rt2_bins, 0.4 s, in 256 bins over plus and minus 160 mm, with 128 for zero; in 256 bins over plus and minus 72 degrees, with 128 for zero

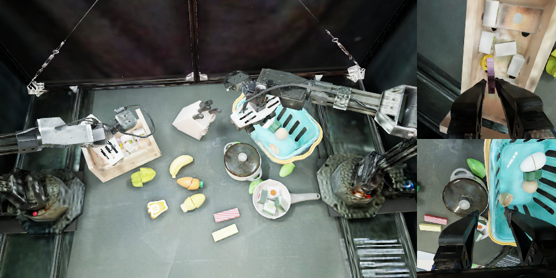R 146 -164 166, -1 -2 -100, 52 -85 1, 37. L 145 275 94, 31 1 -95, -77 -58 -26, 9. Camera -252 -10 973, 42 -2 -91, -5 -100 0

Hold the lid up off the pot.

0 128 128 128 128 128 128 97 129 130 121 130 129 128 255
